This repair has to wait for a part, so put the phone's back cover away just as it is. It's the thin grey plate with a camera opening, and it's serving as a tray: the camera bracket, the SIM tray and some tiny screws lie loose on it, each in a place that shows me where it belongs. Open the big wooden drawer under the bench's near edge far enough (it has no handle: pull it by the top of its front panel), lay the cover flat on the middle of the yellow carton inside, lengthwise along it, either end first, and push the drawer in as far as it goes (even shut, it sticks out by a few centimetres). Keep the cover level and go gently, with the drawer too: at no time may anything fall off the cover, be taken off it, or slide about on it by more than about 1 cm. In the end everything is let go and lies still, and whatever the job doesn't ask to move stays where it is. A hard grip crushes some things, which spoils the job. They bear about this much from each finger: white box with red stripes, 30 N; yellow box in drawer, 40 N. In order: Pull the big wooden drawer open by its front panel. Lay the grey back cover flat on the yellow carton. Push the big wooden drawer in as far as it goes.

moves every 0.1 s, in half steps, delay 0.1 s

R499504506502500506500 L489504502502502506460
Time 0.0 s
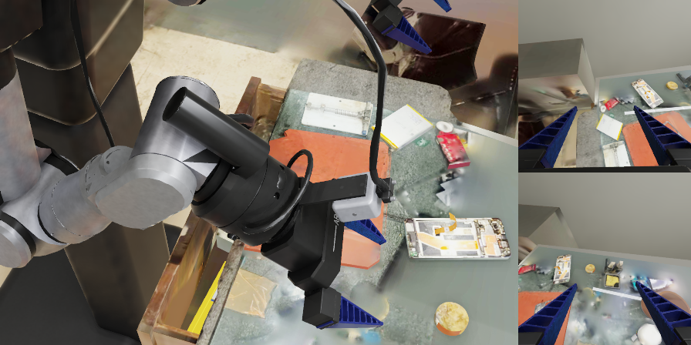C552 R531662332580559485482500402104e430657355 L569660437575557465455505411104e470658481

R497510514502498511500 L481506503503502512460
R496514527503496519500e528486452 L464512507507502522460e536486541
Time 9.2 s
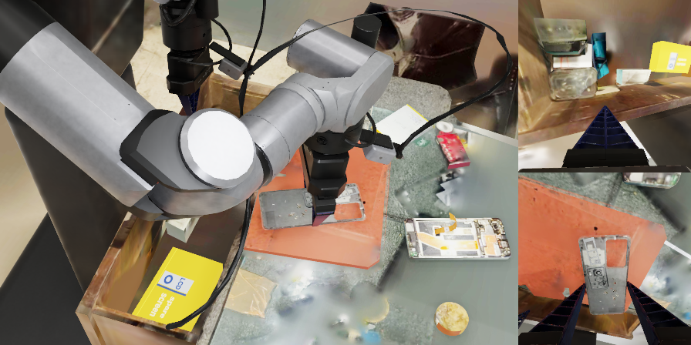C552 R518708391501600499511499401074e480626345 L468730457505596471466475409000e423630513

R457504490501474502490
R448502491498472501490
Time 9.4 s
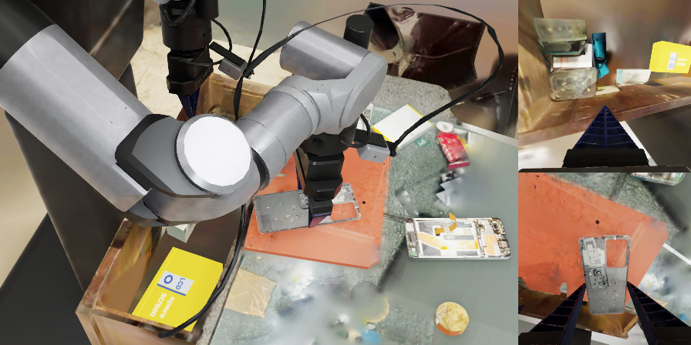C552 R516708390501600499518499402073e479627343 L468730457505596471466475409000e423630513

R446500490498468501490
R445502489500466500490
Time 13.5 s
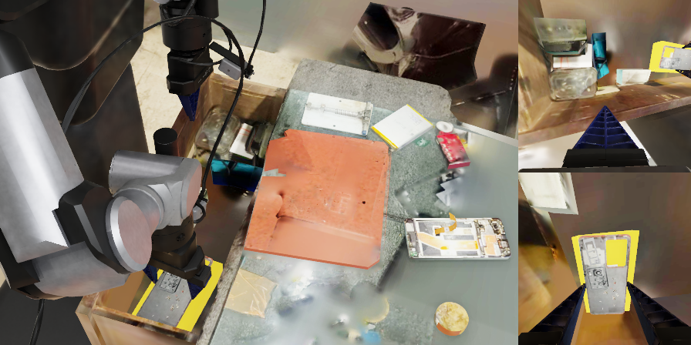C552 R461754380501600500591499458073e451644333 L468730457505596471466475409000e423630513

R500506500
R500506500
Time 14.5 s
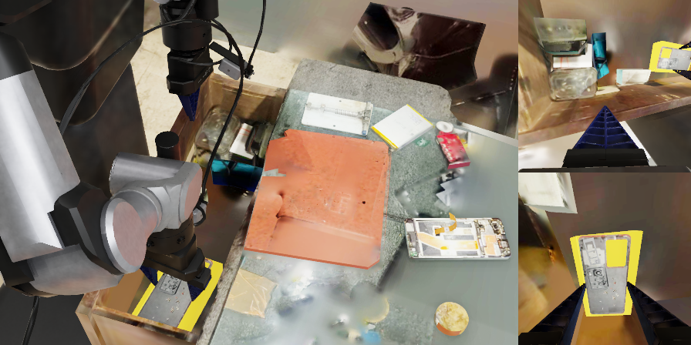C552 R461756380501600500591499458073e449645334 L468730457505596471466475409000e423630513

hold
R500500500500500500514
R500498500500500500507
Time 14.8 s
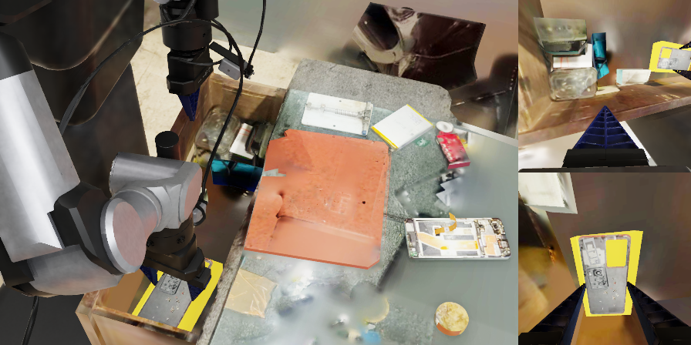C552 R461756380501600500591499458075e449645334 L468730457505596471466475409000e423630513

R500488500
R501478497
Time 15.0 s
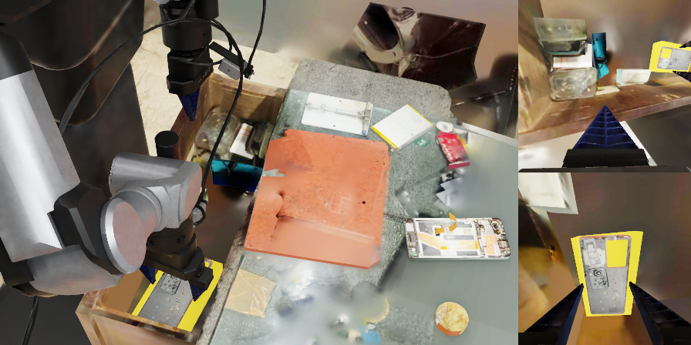C552 R461755380501600500591499458081e449645334 L468730457505596471466475409000e423630513

R503484498
R506494498
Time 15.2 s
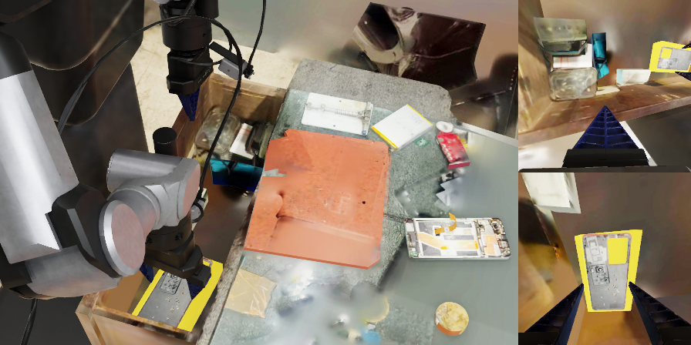C552 R460753380501600500591499458080e449645333 L468730457505596471466475409000e423630513

R504498499
R504498499
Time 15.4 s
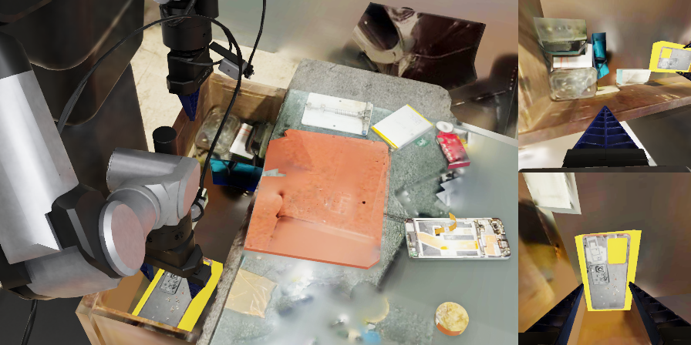C552 R460753380501600500591499458080e449644333 L468730457505596471466475409000e423630513

R504498499
R504498499
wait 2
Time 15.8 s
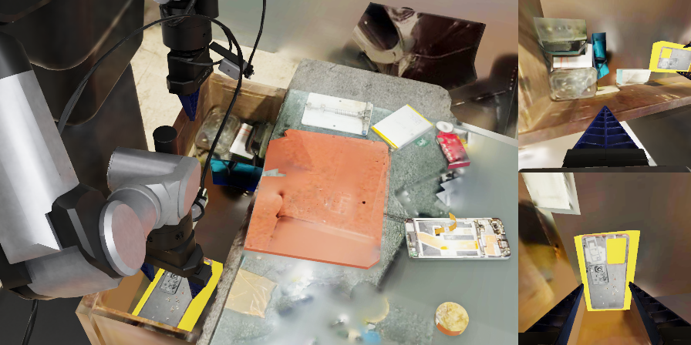C552 R461753380501600500591499458080e449644333 L468730457505596471466475409000e423630513

hold
R502486499 L503474498
R503470498 L506450498
R508436497 L494454502
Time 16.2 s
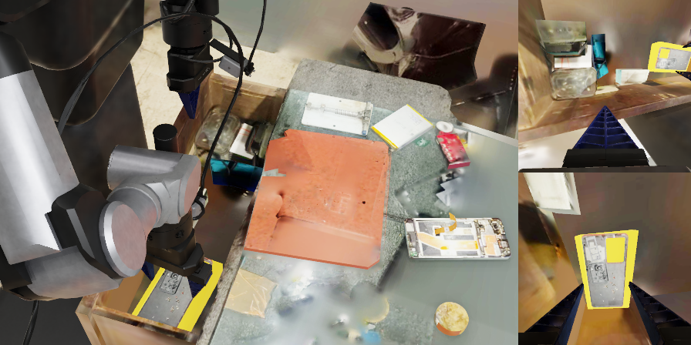C552 R461751380501600500591499458080e449644332 L468727456505596472466475409000e422629514

R509410499 L477468505
R516394502 L457488514
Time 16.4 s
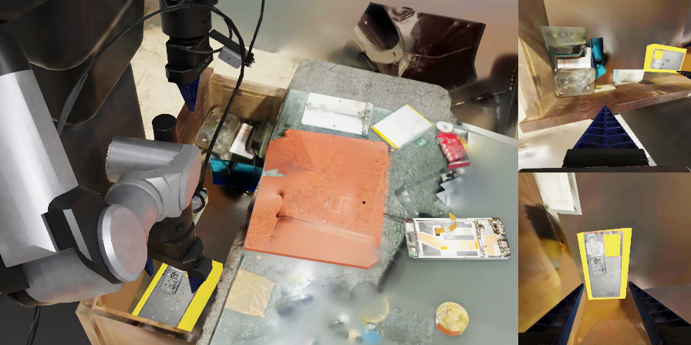C552 R461744379501600499591499458080e451641329 L467723457505596471466475410000e421627515

R516390502 L444502518
R523390495e510466467 L452524515
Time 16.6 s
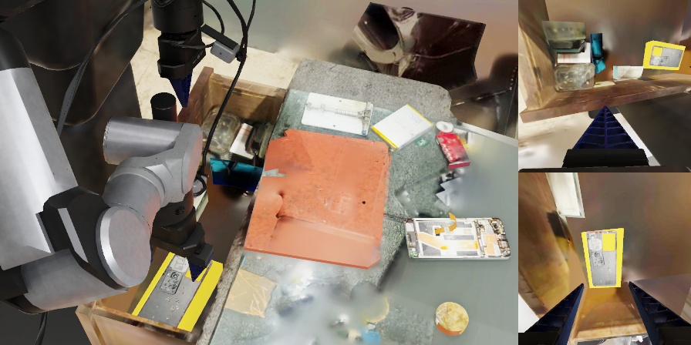C552 R462733379500600499590499457080e452637325 L463722458506596471466475410000e418623516

R527392487e508462468 L468540509
R534404472 L494542502
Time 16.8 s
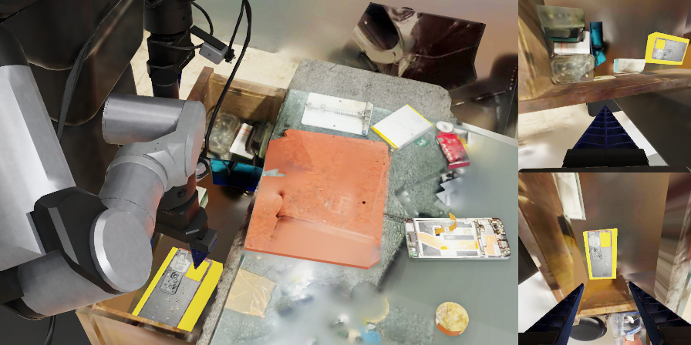C552 R464721378500600499591499458080e454633322 L459725459505596471466475410000e417621516

R542414462 L509536496
R535442465 L518518491
